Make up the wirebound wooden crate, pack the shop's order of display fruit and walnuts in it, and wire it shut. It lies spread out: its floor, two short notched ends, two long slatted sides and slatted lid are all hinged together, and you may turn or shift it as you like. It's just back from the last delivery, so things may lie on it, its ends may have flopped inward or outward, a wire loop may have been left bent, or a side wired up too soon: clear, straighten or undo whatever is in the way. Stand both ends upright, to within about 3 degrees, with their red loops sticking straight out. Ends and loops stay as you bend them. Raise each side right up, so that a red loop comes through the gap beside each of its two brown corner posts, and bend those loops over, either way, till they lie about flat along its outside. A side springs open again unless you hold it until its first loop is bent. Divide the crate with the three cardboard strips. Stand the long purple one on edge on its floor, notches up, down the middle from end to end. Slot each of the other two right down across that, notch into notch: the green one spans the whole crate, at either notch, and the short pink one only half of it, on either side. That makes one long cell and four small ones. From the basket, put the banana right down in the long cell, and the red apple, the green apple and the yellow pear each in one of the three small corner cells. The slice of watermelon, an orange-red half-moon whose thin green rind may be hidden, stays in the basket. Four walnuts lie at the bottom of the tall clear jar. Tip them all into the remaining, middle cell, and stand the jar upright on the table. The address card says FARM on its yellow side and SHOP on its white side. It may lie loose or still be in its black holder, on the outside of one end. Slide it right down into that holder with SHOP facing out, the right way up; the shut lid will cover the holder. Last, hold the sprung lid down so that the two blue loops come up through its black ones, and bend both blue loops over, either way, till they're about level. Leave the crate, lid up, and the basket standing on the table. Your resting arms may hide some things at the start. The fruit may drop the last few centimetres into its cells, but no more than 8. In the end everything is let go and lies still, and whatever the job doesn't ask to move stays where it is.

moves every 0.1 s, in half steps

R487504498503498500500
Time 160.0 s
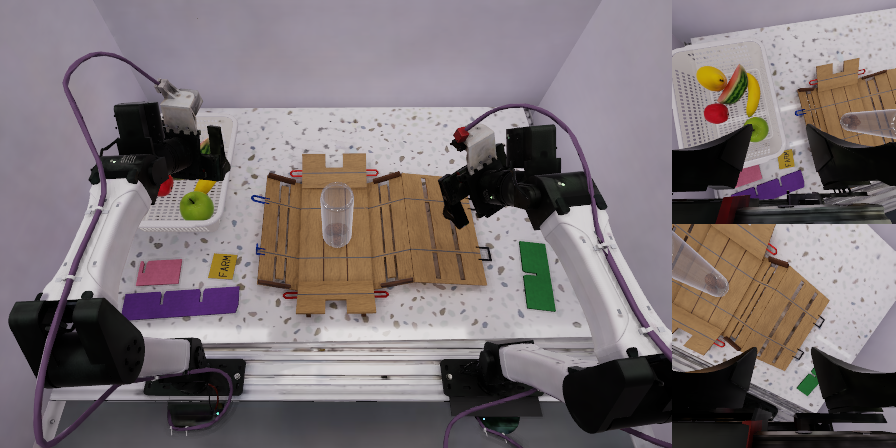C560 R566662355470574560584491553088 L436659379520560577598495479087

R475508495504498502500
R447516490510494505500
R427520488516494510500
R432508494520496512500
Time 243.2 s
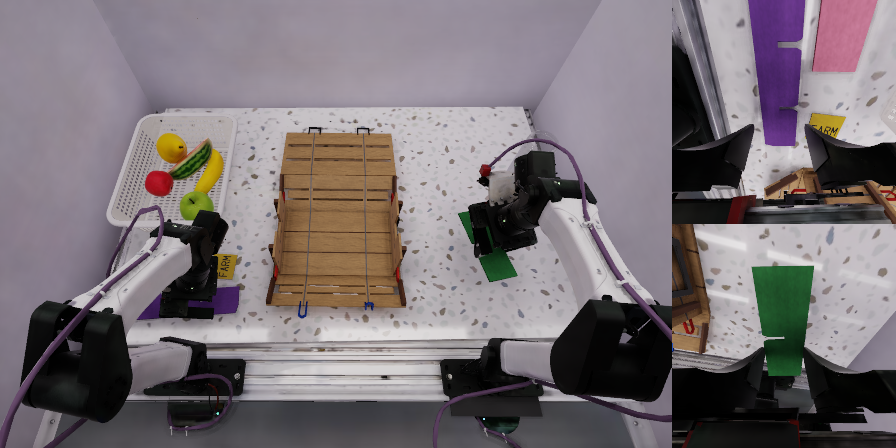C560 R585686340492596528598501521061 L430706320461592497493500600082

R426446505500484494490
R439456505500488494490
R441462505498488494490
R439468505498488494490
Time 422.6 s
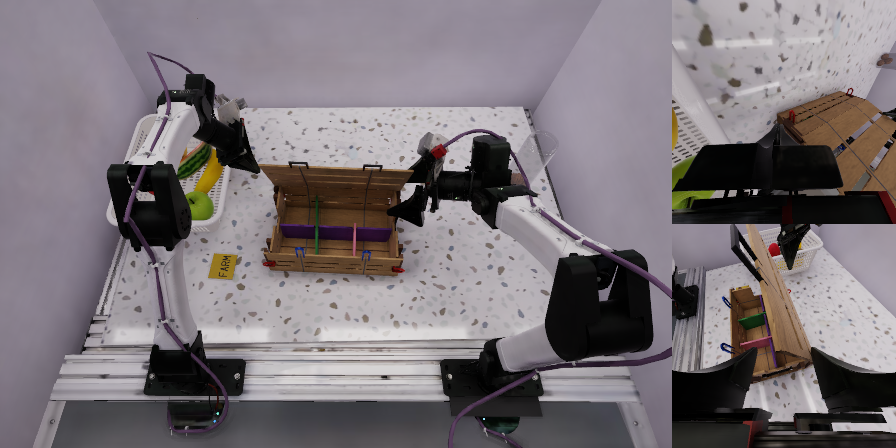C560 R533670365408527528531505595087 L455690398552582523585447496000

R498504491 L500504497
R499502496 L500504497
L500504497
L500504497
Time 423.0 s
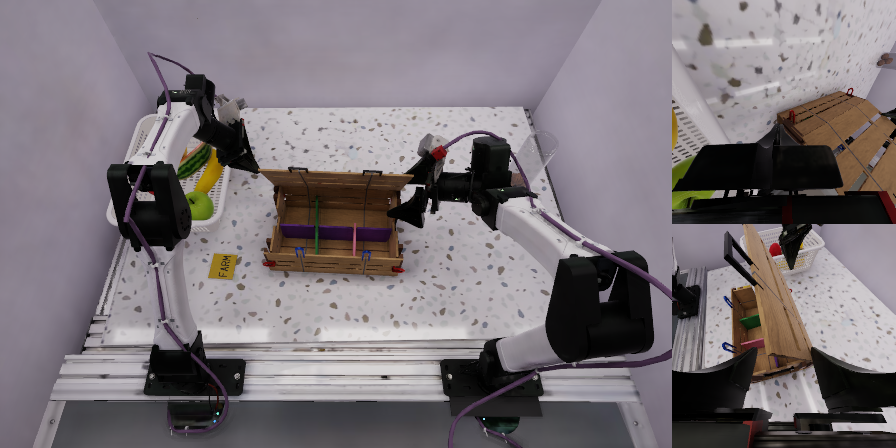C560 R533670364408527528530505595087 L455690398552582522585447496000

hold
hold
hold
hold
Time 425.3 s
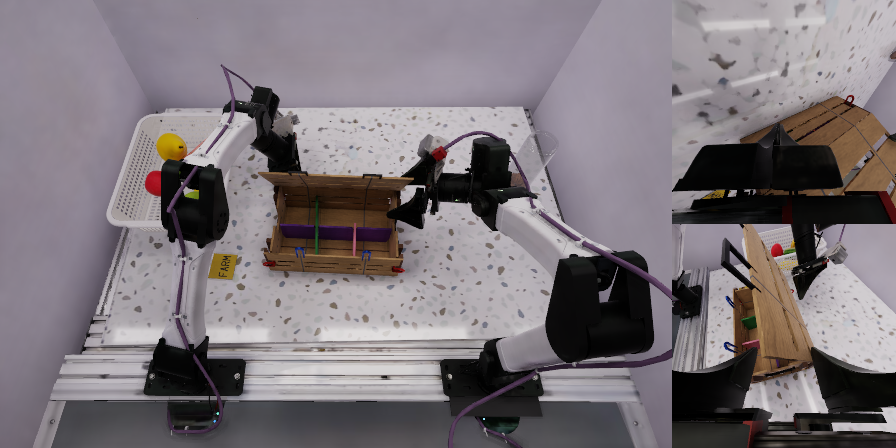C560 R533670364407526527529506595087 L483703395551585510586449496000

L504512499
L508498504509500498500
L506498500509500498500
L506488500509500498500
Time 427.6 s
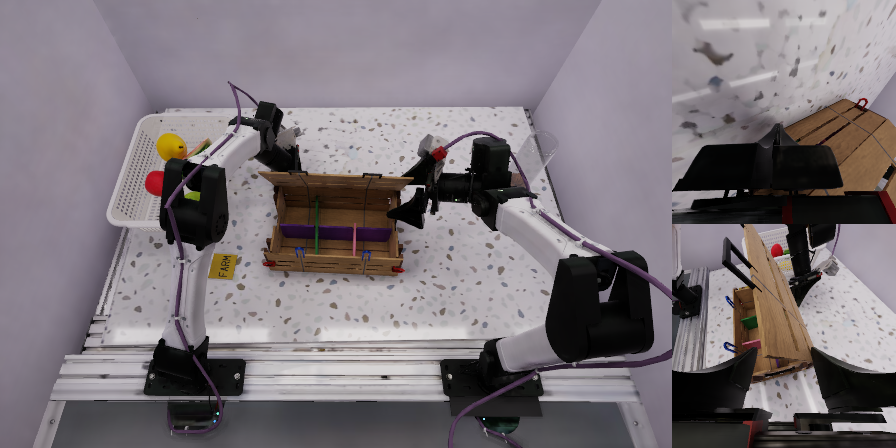C560 R533670364407526527529506595087 L484709393552585511586448496000

L498482501
L498482501
L498484501
L498482501
L498482501
L498482501
L498482501
L497482503
L498482504
L498482504
L498482504
L495482504
L494482505
L485484507
L478484508
L469484510
L461486509
L451486510
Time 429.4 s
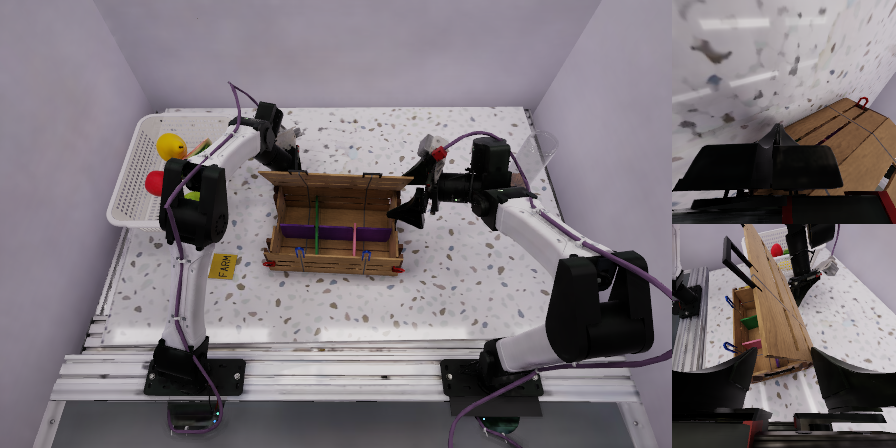C560 R533670364407526527530506595087 L484709392552585511586448496000

L441486511
L441488511
L438492510
L438496507
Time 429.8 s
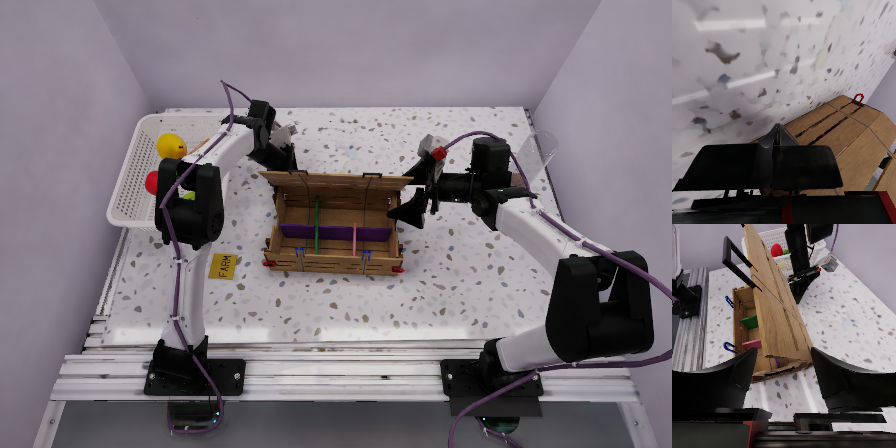C560 R533670364407526527530506595087 L482707393555583511584445495000

L440498506
L441500505
L443502504500500506500
L444502502
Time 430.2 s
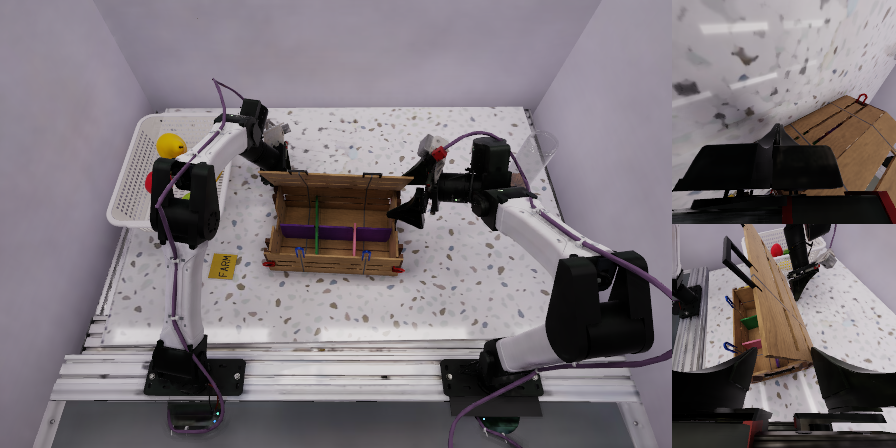C560 R533670364407526527530506595087 L478707394554583513584447495000

L455500499
L469498495
L479498497
L483496496
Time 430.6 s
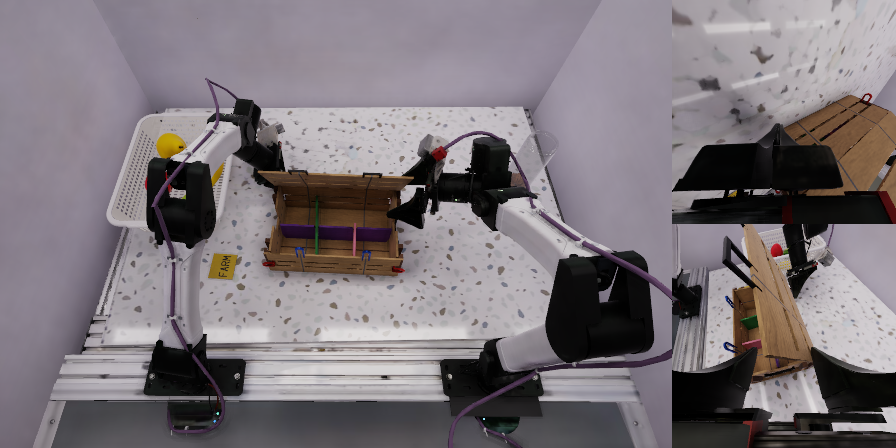C560 R533670364407526527530506595087 L474708395552584513585448495000

L485496497
L485496497
L485496497
L485496497
L485496497
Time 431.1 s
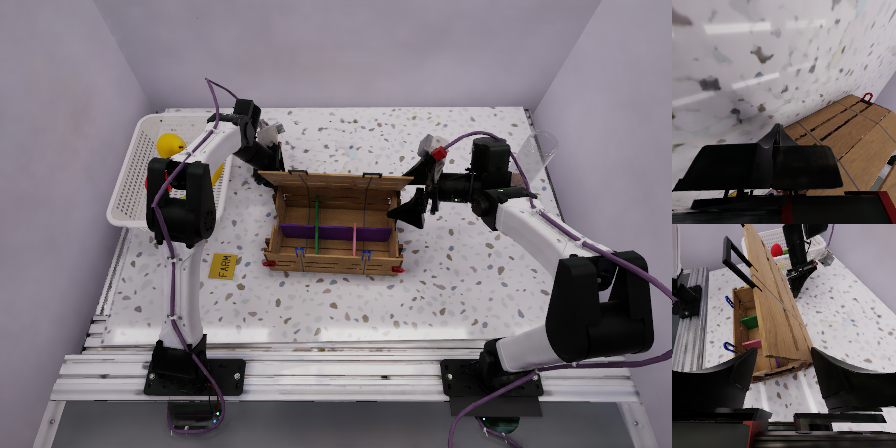C560 R533670364407526527530506595087 L473708394552584513585448494000

L486496496
L490496498
L496496498
L502494499
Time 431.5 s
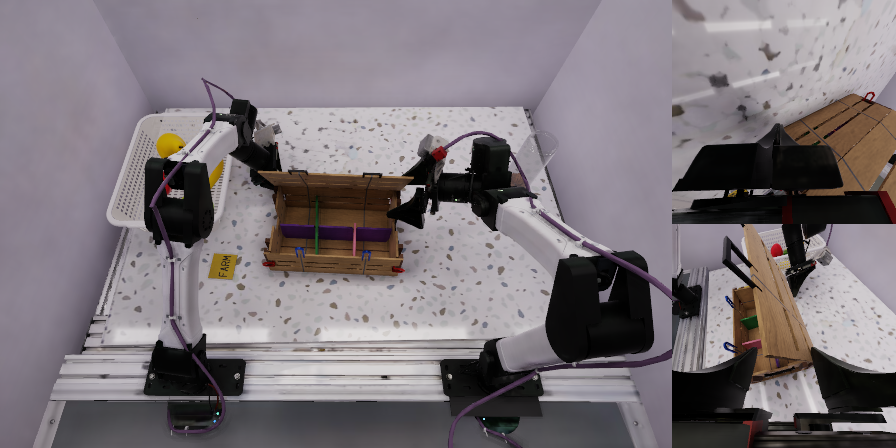C560 R533670364407526527530506595087 L471708394552585512585448495000

L502494499
L502494499
L502494499
L502494499
L503494500
L503496500
L503494500
L503496500
L503494500
L503494500
L503494500
L503494500
L503496500
L503496500
hold
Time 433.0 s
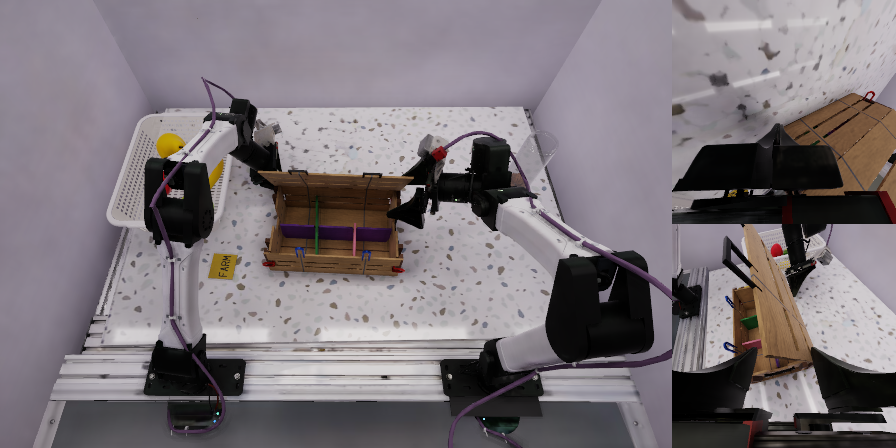C560 R533670364407526527530506595087 L471708394552585512585448495000

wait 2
L502498499
L502500496
L499500490
L498500486
L495500478
L494500471499498498500
L496500467
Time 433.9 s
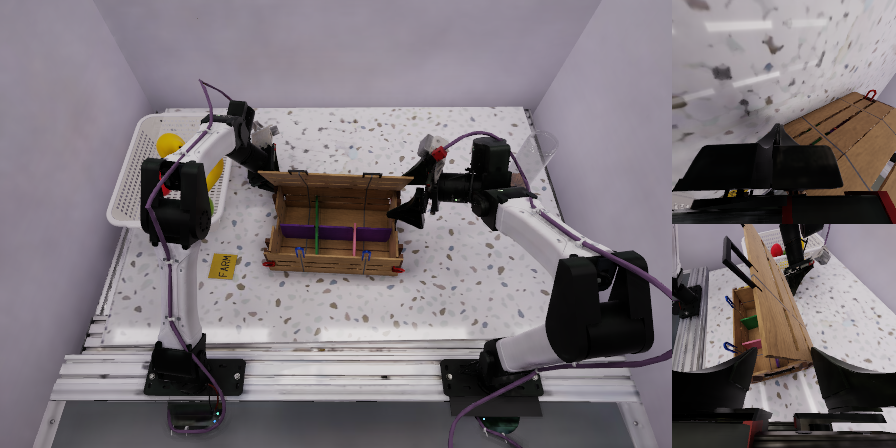C560 R533670364407526527530506595087 L470708392552585512586448496000

L499500464
L501500467
L502498472
L502500472
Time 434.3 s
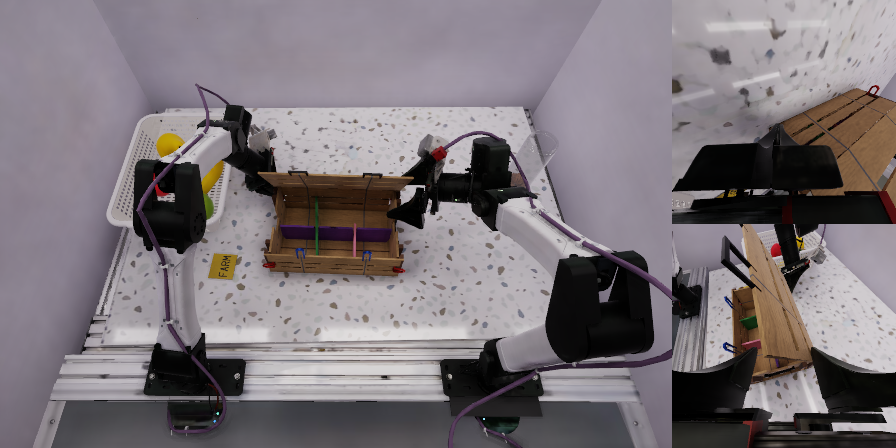C560 R533670364407526527530506595087 L469707389552584513585448496000

L504502471
L504502473
L503504476
L505504481
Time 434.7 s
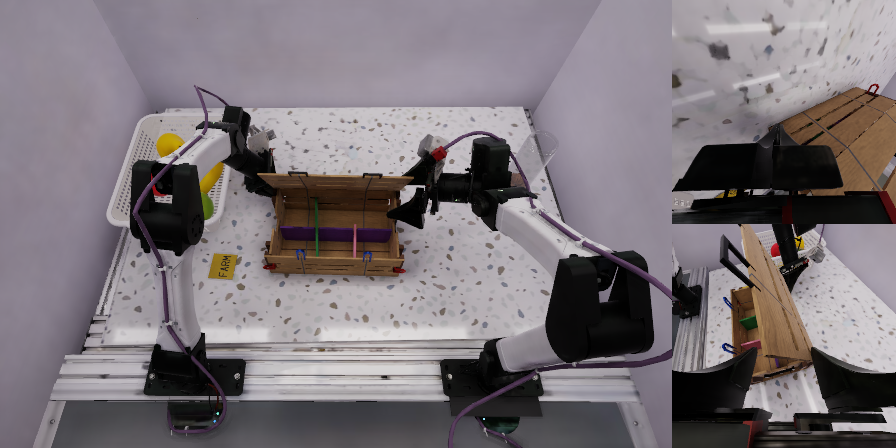C560 R533670364407526527530506595087 L469707389552584514585448495000

L504506483
L506504492
L507504502
L504500515
L502502527
L495500531497500500500
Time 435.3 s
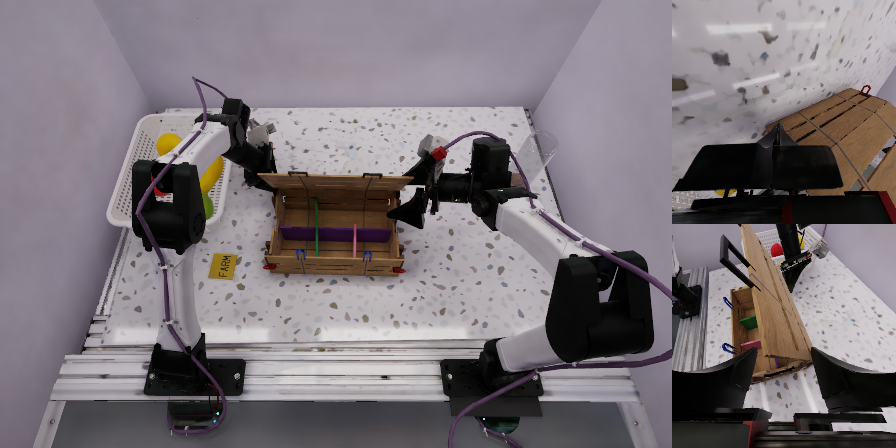C560 R533670364407526527530506595087 L469703391552584514585448495000

L485498523497500500500
L471480512500498500500
L460464508
L458458506504498499500
